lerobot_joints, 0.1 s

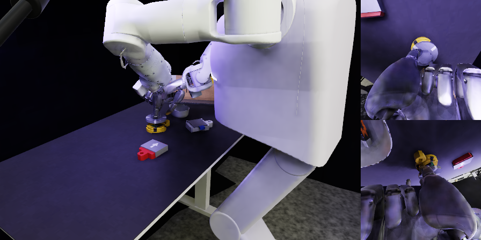R joints 100 -21 -57 86 -61 -36 -18, 497 -49 60, 14 35 -93, -99 -5 -16, 45, tips -48 -70 200, -45 -123 199, -21 -78 100, -1 -80 94, 19 -82 88. L joints 91 -25 -30 86 -121 13 -7, 478 25 70, 21 17 -96, 62 -78 0, 37, tips -33 80 200, -33 129 201, -12 79 104, 7 80 96, 27 83 87. Camera -261 777 498, 57 -72 -40, -78 -62 0
{"right_j1.pos": 99.9, "right_j2.pos": -21.3, "right_j3.pos": -56.6, "right_j4.pos": 86.4, "right_j5.pos": -61.0, "right_j6.pos": -36.3, "right_j7.pos": -17.9, "right_grip.pos": 48, "right_thumb_x.pos": -48.4, "right_thumb_y.pos": -70.0, "right_thumb_z.pos": 200.0, "right_index_x.pos": -45.1, "right_index_y.pos": -122.8, "right_index_z.pos": 199.3, "right_middle_x.pos": -21.1, "right_middle_y.pos": -77.6, "right_middle_z.pos": 99.6, "right_ring_x.pos": -0.9, "right_ring_y.pos": -80.1, "right_ring_z.pos": 93.9, "right_little_x.pos": 19.0, "right_little_y.pos": -82.5, "right_little_z.pos": 87.8, "left_j1.pos": 91.2, "left_j2.pos": -24.7, "left_j3.pos": -29.6, "left_j4.pos": 85.8, "left_j5.pos": -120.8, "left_j6.pos": 12.7, "left_j7.pos": -6.8, "left_grip.pos": 39, "left_thumb_x.pos": -33.2, "left_thumb_y.pos": 80.1, "left_thumb_z.pos": 200.0, "left_index_x.pos": -33.0, "left_index_y.pos": 128.9, "left_index_z.pos": 200.9, "left_middle_x.pos": -12.2, "left_middle_y.pos": 78.6, "left_middle_z.pos": 103.9, "left_ring_x.pos": 7.2, "left_ring_y.pos": 80.4, "left_ring_z.pos": 95.7, "left_little_x.pos": 27.0, "left_little_y.pos": 82.5, "left_little_z.pos": 87.3}

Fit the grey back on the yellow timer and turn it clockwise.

{"right_j1.pos": 99.9, "right_j2.pos": -21.3, "right_j3.pos": -56.6, "right_j4.pos": 86.4, "right_j5.pos": -61.0, "right_j6.pos": -36.3, "right_j7.pos": -17.9, "right_grip.pos": 51, "right_thumb_x.pos": -48.4, "right_thumb_y.pos": -70.1, "right_thumb_z.pos": 200.0, "right_index_x.pos": -44.8, "right_index_y.pos": -121.9, "right_index_z.pos": 199.1, "right_middle_x.pos": -21.2, "right_middle_y.pos": -77.7, "right_middle_z.pos": 99.4, "right_ring_x.pos": -0.9, "right_ring_y.pos": -80.1, "right_ring_z.pos": 93.9, "right_little_x.pos": 18.9, "right_little_y.pos": -82.6, "right_little_z.pos": 87.7, "left_j1.pos": 91.0, "left_j2.pos": -24.6, "left_j3.pos": -29.7, "left_j4.pos": 85.6, "left_j5.pos": -120.8, "left_j6.pos": 12.5, "left_j7.pos": -6.8, "left_grip.pos": 30, "left_thumb_x.pos": -33.3, "left_thumb_y.pos": 79.9, "left_thumb_z.pos": 200.1, "left_index_x.pos": -33.1, "left_index_y.pos": 129.2, "left_index_z.pos": 201.0, "left_middle_x.pos": -12.2, "left_middle_y.pos": 78.6, "left_middle_z.pos": 103.9, "left_ring_x.pos": 7.2, "left_ring_y.pos": 80.4, "left_ring_z.pos": 95.7, "left_little_x.pos": 27.1, "left_little_y.pos": 82.5, "left_little_z.pos": 87.4}
